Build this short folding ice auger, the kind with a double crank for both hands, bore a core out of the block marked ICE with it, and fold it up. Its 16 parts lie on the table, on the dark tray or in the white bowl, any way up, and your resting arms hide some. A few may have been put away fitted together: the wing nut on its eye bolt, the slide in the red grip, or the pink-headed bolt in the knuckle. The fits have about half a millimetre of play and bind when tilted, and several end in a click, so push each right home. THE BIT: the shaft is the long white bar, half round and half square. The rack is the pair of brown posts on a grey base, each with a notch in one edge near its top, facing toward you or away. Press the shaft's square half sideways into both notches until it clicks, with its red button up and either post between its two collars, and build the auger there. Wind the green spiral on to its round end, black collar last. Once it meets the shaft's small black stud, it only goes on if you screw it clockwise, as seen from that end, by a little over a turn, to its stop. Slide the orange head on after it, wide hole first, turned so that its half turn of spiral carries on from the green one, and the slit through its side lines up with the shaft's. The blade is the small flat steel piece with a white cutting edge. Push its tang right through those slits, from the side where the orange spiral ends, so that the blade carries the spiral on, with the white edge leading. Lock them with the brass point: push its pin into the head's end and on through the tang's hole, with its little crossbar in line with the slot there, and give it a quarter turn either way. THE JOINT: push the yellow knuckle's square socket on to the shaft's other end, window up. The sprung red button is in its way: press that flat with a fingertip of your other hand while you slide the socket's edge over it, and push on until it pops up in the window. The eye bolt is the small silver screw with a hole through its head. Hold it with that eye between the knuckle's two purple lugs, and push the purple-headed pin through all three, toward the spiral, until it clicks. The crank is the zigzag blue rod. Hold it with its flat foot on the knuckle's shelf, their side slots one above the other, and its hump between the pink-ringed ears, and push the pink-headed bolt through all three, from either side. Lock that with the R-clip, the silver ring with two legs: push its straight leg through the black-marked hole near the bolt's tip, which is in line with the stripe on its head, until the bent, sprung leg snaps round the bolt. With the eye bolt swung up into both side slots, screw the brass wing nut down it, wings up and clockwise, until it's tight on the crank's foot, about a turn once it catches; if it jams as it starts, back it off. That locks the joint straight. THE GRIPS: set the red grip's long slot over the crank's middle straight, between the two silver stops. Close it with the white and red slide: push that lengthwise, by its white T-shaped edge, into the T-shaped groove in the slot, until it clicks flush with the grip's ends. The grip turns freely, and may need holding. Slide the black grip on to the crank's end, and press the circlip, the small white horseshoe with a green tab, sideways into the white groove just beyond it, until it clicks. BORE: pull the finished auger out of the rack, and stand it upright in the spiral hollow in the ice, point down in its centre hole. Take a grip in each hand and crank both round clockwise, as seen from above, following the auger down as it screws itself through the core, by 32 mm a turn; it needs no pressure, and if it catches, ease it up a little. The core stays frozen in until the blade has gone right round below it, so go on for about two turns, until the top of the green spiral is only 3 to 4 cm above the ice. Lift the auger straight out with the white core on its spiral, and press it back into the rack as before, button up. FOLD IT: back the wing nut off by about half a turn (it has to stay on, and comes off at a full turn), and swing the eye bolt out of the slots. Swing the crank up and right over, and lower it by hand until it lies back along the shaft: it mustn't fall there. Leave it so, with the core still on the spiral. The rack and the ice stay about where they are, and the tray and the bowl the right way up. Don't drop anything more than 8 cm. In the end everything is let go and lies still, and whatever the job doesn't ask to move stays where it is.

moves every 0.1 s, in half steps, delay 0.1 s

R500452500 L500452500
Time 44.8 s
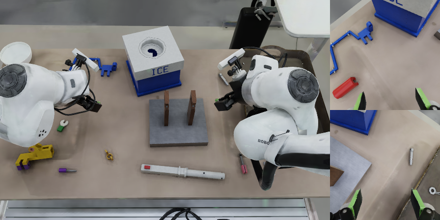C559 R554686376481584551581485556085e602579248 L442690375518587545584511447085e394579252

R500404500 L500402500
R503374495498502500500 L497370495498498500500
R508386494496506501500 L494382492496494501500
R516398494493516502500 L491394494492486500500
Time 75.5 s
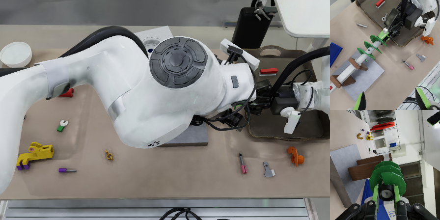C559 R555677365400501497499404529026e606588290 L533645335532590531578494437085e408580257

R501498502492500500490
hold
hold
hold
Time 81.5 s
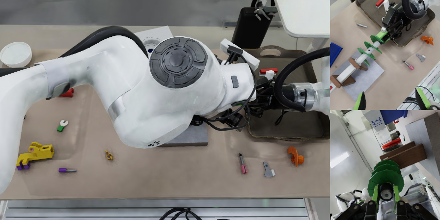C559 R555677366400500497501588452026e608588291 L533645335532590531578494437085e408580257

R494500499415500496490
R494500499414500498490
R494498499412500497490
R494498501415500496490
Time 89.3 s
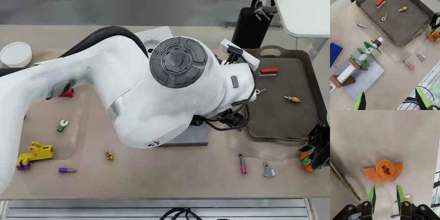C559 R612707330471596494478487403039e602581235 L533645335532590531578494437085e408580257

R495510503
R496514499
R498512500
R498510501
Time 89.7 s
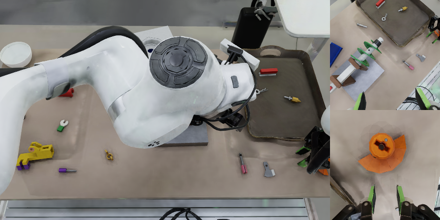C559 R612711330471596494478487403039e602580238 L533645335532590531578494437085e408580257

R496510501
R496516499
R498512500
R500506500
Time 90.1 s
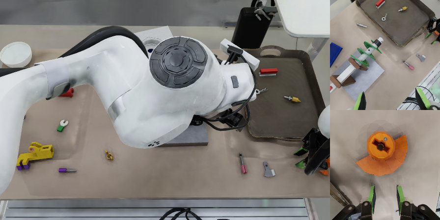C559 R611713330471596494478487403039e603580240 L533645335532590531578494437085e408580257

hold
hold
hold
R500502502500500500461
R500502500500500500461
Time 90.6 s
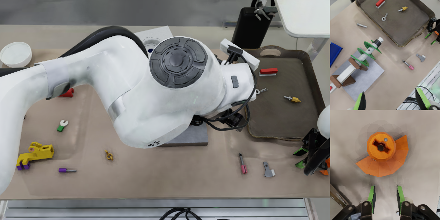C559 R611713330471596494478487403036e603580240 L533645335532590531578494437085e408580257

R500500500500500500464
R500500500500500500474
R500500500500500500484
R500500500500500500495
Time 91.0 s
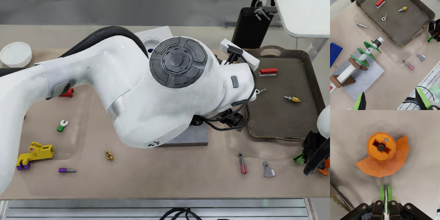C559 R611713330471596494478487403003e603580240 L533645335532590531578494437085e408580257

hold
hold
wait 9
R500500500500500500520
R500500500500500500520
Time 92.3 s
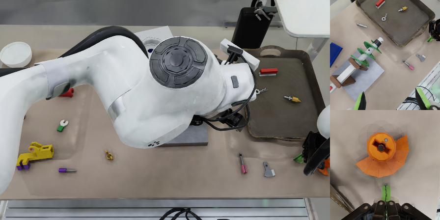C559 R611713330471596494478487403002e603580240 L533645335532590531578494437085e408580257

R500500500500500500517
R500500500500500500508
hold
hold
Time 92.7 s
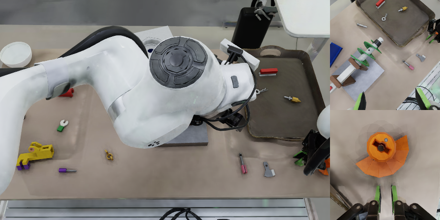C559 R611713330471596494478487403020e603580240 L533645335532590531578494437085e408580257

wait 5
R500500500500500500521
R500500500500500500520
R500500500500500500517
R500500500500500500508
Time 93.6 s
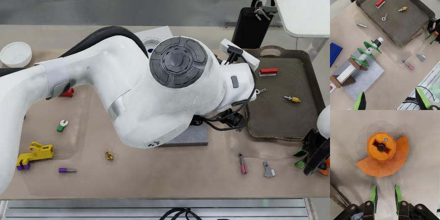C559 R611713330471596494478487403037e603580240 L533645335532590531578494437085e408580257

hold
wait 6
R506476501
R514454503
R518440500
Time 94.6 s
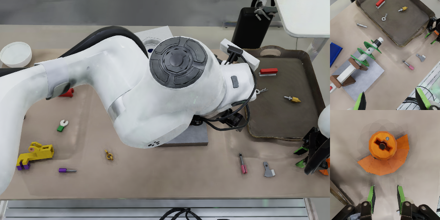C559 R612709331471596495478488403041e602581238 L533645335532590531578494437085e408580257

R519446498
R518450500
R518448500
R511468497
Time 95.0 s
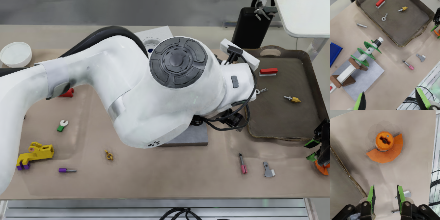C559 R615698331471596495478488403041e601582232 L533645335532590531578494437085e408580257

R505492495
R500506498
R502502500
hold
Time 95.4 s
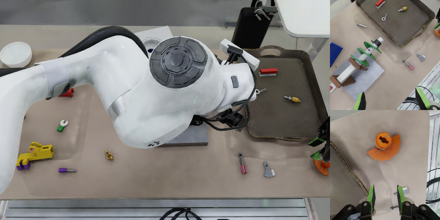C559 R616696331471596494478488403041e600583230 L533645335532590531578494437085e408580257

hold
R535500490511494507500
R566502481521488515500
R587502472528488521500
R575502477526486519500
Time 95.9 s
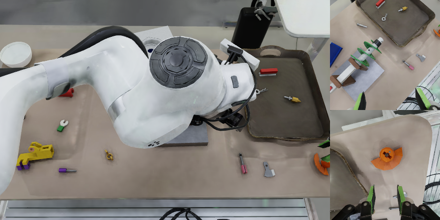C559 R625697328465594502484496401041e602583229 L533645335532590531578494437085e408580257

R572498482527488517500
R576500481524488518500
R545500486514492512500
R511500498
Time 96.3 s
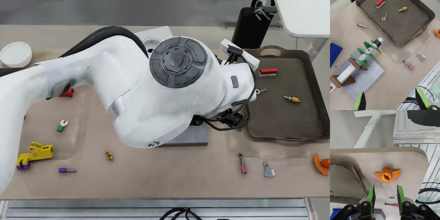C559 R642697323452586516492513401041e606583229 L533645335532590531578494437085e408580257

R488498507
hold
hold
hold
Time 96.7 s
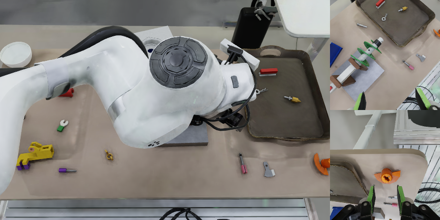C559 R641697324453587515493513401041e607583230 L533645335532590531578494437085e408580257

hold
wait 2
R486524505
R478542507
R482540506
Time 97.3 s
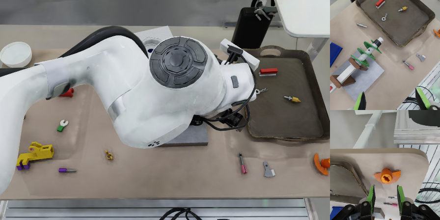C559 R638701324452587515493513401041e607583231 L533645335532590531578494437085e408580257

R488528507
R488522505
R485530504
R491522504
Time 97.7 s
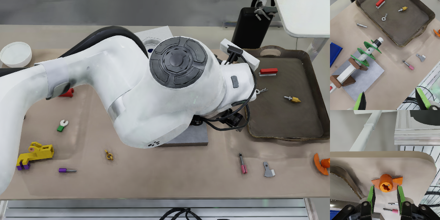C559 R635706325452587515493513401041e609582234 L533645335532590531578494437085e408580257

R495514505
R495512503
R493516502
R498510501
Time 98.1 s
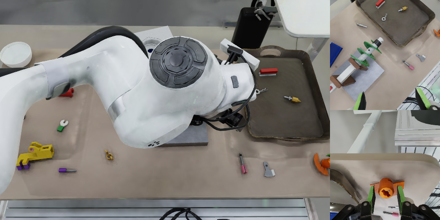C559 R633709326453587515493513401041e610581236 L533645335532590531578494437085e408580257

R497510503
R497510503
R493514502
R496512501
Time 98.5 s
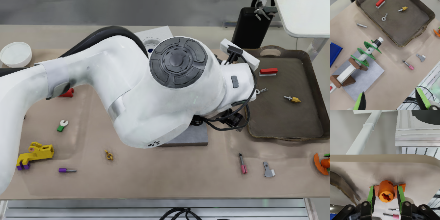C559 R632711326453587515493513401041e610581237 L533645335532590531578494437085e408580257

R500506502
hold
hold
hold
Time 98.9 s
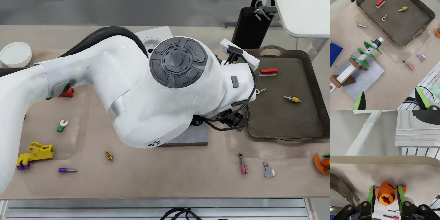C559 R632712326453587515493513401041e610581238 L533645335532590531578494437085e408580257

hold
R500500500500500500460
R500500500500500500460
R500500500502500500462
R500500500502500500470
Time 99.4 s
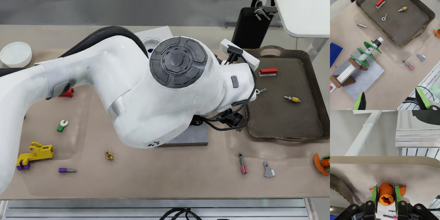C559 R632712327452587515493513401030e611581238 L533645335532590531578494437085e408580257

R500500500500500500470
R500500500500500500470
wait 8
R500478498
R500456498
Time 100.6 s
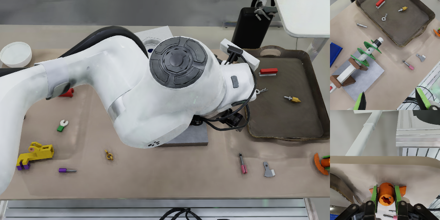C559 R632711327452587516493514401030e610582236 L533645335532590531578494437085e408580257

R499438498
R499442498
R498470500
R498490500
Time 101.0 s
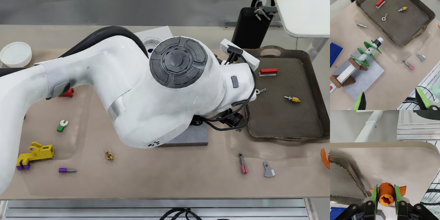C559 R633701327452586516492514401030e607583229 L533645335532590531578494437085e408580257

hold
hold
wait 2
R464472522494502517490 L490510500517516506500
R430446545489506536490 L482520500534530514500
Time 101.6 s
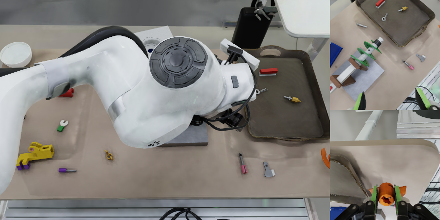C559 R630699327449585515491512401030e608583231 L533646335531589533574499433085e408579256

R411432563487504546490 L477526494541532516500
R418442560485504546490 L476522496541532518500
R412450557485504546490 L477522501540532520500
R411452561485504546490 L477524501538530522500
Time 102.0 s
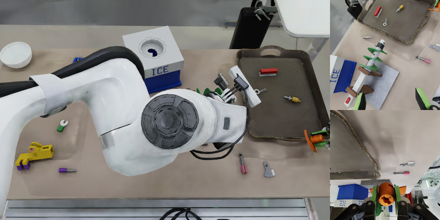C559 R613688338426567510486499401030e611581242 L529650334530582549556527422085e405579250

R409460562482504547490 L478522499539528524500
R408464564480502549490 L477520501541528526500
R408474566480498549490 L487512501523514514500
R407478568480498549490 L496504501
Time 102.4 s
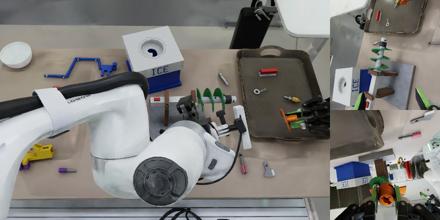C559 R590679352406534503489477403030e612582266 L525655334529570565532557424085e404580245

R407488568478496548490 L501496504
R406492566478494548490
R422498549486494534490
R441500531491498519490
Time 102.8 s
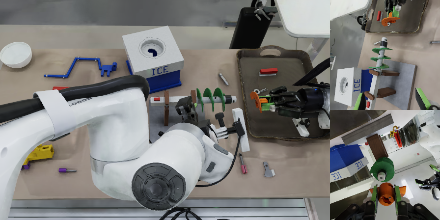C559 R573678363400505497501462407030e608587289 L525655334529570565533557424085e404580244

R456490510497500505490
R458492502
R473500500
R492498500
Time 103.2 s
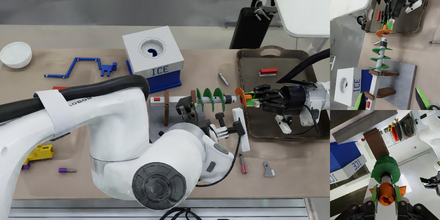C559 R562678365400500495504460409030e605589294 L525655334529571565533557424085e404580244

R506496501
R502496499
hold
hold
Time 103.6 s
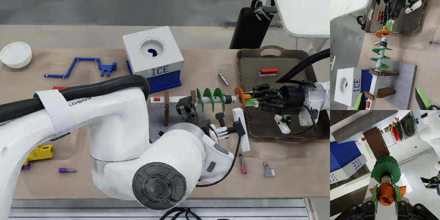C559 R563677365400500496504460409030e605589293 L525655334528571565533557424085e404580244

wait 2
R494500501
R487502501504500501490
R483502502
R485502503
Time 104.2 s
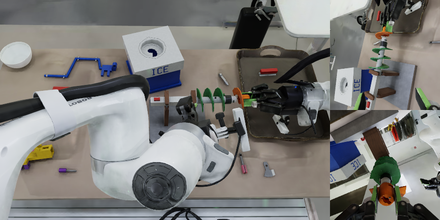C559 R561677365400500496504461408030e604589293 L525655334528571565533557424085e404580244

R487500503
R487500501
R485500501
R487500501
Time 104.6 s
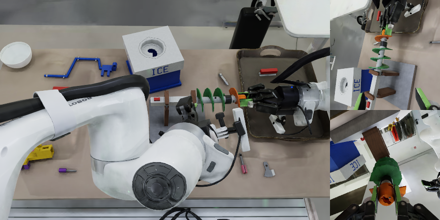C559 R558678365400500496504461408030e604589293 L525655334528571565533557424085e404580244

R491500502
hold
hold
hold
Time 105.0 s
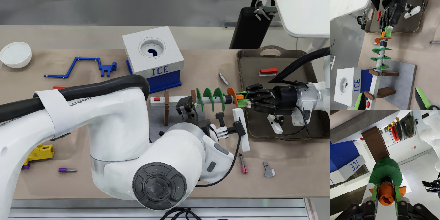C559 R557678366400500496504461408030e603588293 L525655334528571565533557424085e404580244

R496500501498500501490
R490500500494500501490
R489500502484500500490
R493500502475500500490
R496500501469500499490
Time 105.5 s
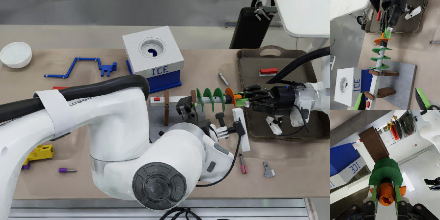C559 R556678366400499496504453412030e603588293 L525655334528571565533557424085e404580244

R498500501465500500490
R496500501465500500490
R496500501463500499490
R496500501480500499490
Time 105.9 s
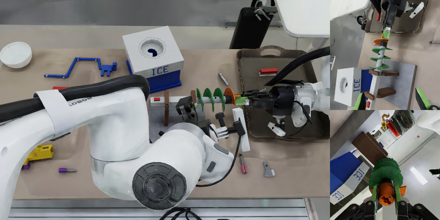C559 R556678366400499496504429430030e603588293 L525655334528571565533557424085e404580244

hold
hold
hold
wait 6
R498500500500500500514
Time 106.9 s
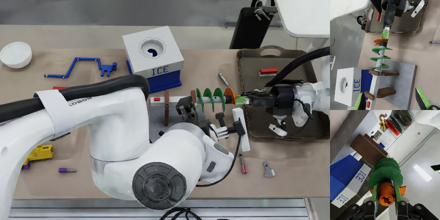C559 R556678366400499496504428431030e603588293 L525655334528571565533557424085e404580244

R498500500500500500507
R498500500500500500513
R502502500500500500507
R504500499500500500505
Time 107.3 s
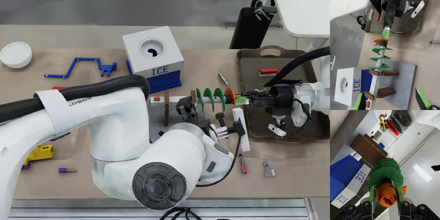C559 R555678366400499496504428431043e603588293 L525655334528571565533557424085e404580244

R504500499
R504500499
hold
hold
